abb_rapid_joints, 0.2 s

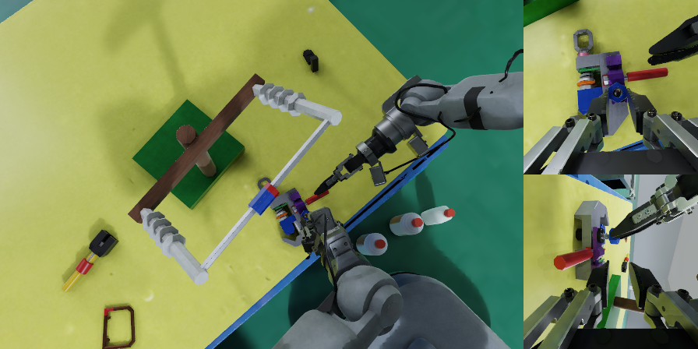R joints -161 -50 67 64 -42 32 62, 475 -93 80, 8 96 -26, 2 26 97, 25. L joints -7 -64 72 -110 -116 8 -68, 449 -35 67, 49 -16 -85, -30 -96 1, 21. Camera 463 91 957, 14 -13 -98, -67 -74 0
T_ROB_R: MoveAbsJ [-161.3,-50.0,66.8,64.4,-42.0,32.2,61.8], vmax, fine, tool0;
T_ROB_R: g_MoveTo 25.4;
T_ROB_L: MoveAbsJ [-6.9,-64.2,72.1,-110.2,-116.2,7.8,-68.4], vmax, fine, tool0;
T_ROB_L: g_MoveTo 20.6;

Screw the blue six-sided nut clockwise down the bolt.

T_ROB_R: g_MoveTo 25.7;
T_ROB_L: MoveAbsJ [-5.8,-66.0,71.4,-109.4,-116.9,4.9,-71.5], vmax, fine, tool0;
T_ROB_L: g_MoveTo 0.0;
